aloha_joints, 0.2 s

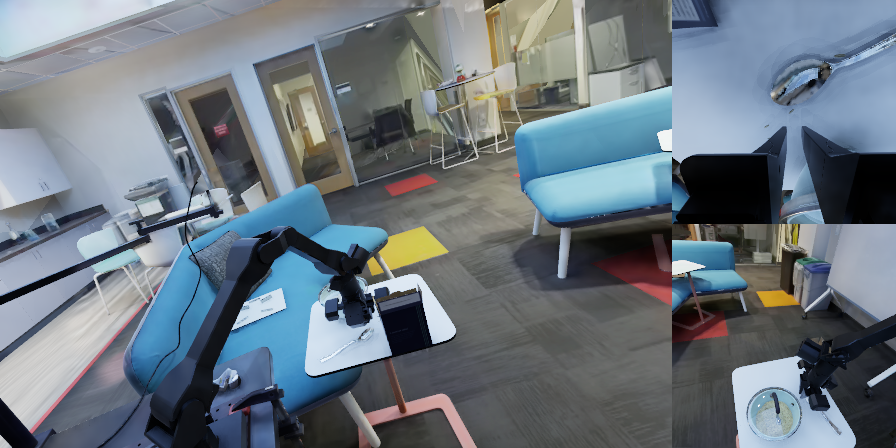R joints 40 149 100 -23 -6 153, 386 353 40, 15 27 -95, -92 38 -4, 14. Camera 256 -441 623, 16 93 -33, 92 -26 -29
[0.705, 2.607, 1.741, -0.410, -0.107, 2.673, 0.16]

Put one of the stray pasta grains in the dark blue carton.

[0.688, 2.643, 1.771, -0.420, -0.137, 2.718, 0.17]
